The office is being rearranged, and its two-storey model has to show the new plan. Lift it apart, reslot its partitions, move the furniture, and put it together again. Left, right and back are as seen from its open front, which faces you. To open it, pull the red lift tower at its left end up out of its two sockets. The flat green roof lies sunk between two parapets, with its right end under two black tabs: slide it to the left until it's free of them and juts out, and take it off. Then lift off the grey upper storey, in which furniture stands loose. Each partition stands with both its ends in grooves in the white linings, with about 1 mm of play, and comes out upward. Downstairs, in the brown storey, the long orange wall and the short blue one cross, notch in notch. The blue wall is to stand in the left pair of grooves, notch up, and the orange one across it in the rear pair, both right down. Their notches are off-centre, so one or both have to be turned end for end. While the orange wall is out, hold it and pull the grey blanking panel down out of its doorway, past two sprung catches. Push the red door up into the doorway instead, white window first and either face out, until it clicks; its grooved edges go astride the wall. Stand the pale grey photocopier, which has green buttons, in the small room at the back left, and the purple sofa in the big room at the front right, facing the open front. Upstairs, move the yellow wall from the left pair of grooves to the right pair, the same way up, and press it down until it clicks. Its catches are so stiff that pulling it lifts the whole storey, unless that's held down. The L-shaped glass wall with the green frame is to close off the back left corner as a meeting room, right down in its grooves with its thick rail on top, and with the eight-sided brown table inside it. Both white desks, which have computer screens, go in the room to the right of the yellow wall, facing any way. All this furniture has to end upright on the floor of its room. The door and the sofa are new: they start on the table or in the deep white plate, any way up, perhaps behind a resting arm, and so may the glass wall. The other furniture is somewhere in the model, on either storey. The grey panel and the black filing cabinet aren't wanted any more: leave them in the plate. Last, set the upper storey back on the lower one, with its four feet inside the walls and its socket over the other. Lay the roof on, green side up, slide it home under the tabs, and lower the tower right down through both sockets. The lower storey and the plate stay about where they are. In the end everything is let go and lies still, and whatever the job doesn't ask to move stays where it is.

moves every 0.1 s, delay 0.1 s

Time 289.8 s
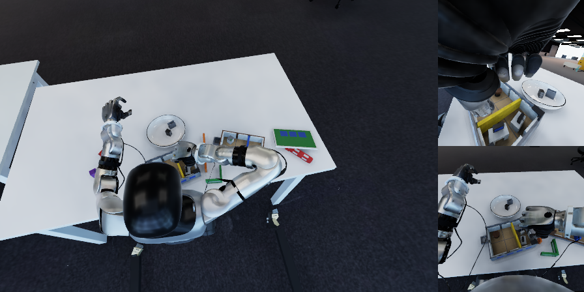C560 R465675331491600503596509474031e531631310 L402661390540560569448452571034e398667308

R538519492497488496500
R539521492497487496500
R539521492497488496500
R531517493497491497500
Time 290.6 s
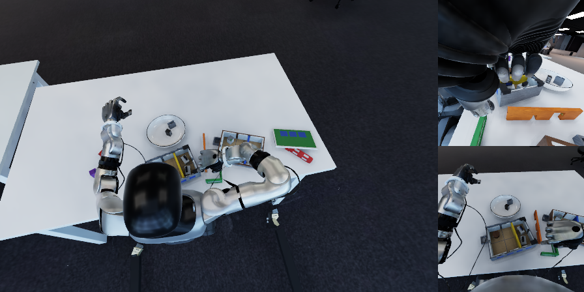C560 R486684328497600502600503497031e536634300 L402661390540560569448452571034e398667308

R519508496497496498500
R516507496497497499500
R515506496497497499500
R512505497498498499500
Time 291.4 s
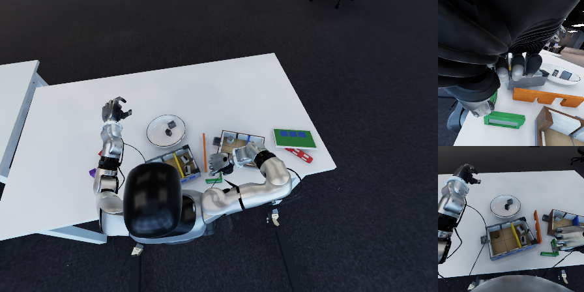C560 R496688327501600501600499508031e537635299 L402661390540560569448452571034e398667308

R507503498
R504502498
R502501498
R501501498
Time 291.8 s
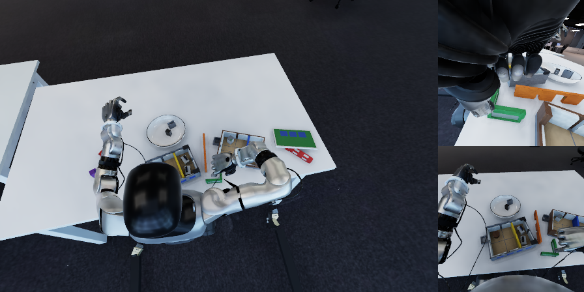C560 R498689327501600501600499509030e537635299 L402661390540560569448452571034e398667308

hold
hold
hold
hold
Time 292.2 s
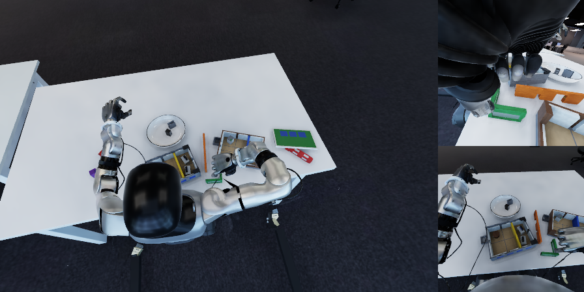C560 R498689326502600500600498509030e537635299 L402661390540560569448452571034e398667308

hold
hold
hold
hold
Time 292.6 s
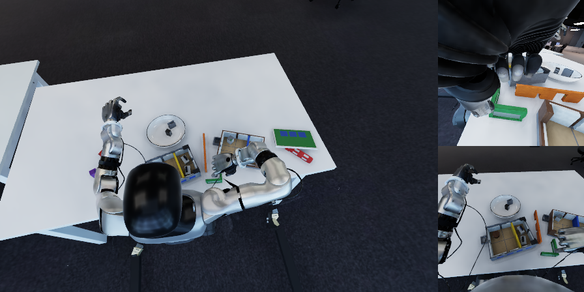C560 R498689326501600499600499508030e537635299 L402661390540560569448452571034e398667308

hold
R499507504
R498513508500501499500
R498515511
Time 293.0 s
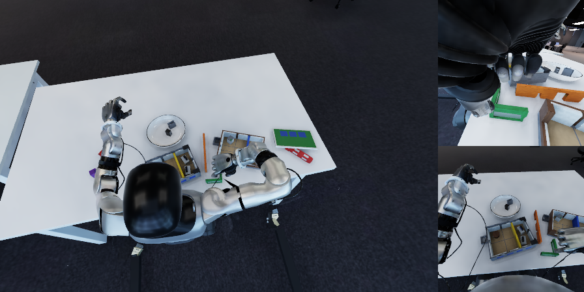C560 R498690326500600497600500508030e537635300 L402661390540560569448452571034e398667308

R500510508502502499500
R501508505
R502509503
R501510503
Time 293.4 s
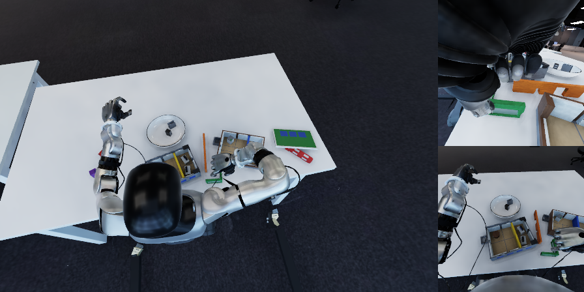C560 R497694328500600497600501505030e536636303 L402661390540560569448452571034e398667308

R502507503
R501506503
R501507502
R501509501
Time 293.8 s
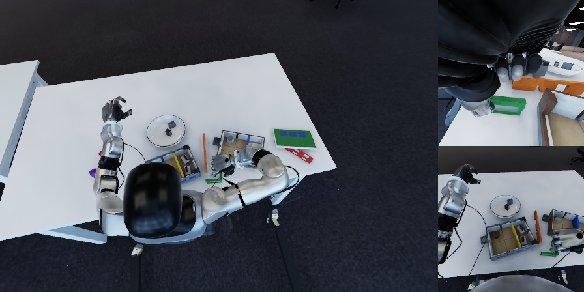C560 R497696329500600497600500505030e535637304 L402661390540560569448452571034e398667308

R502507501
R502504502502499499472
R502502502502499499472
R501501501502499499495
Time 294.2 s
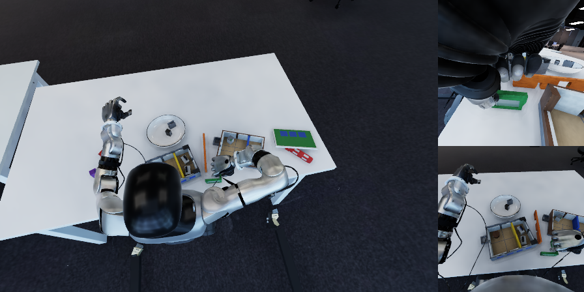C560 R497698329500600498600500505007e535637305 L402661390540560569448452571034e398667308

hold
hold
hold
hold
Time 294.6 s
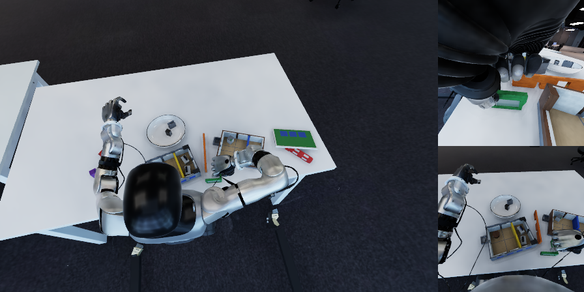C560 R497698329500600498600500505007e535637305 L402661390540560569448452571034e398667308

hold
hold
hold
R500489501
R499478500
